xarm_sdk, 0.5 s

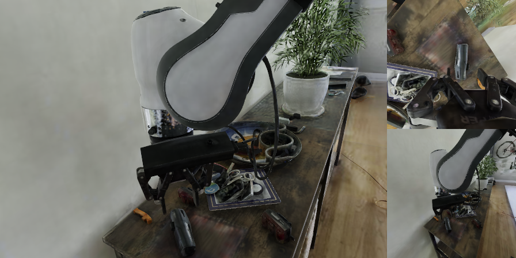R 639 139 85, 0 0 -100, 65 76 0, 60. Camera 379 434 431, 53 -73 -42, -83 -56 -7
arm.set_servo_cartesian([639.3, 139.0, 85.4, -179.9, -0.1, 139.3])
arm.set_gripper_position(579)

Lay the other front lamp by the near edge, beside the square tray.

arm.set_servo_cartesian([640.1, 139.7, 31.0, -180.0, -0.1, 138.8])
arm.set_gripper_position(576)
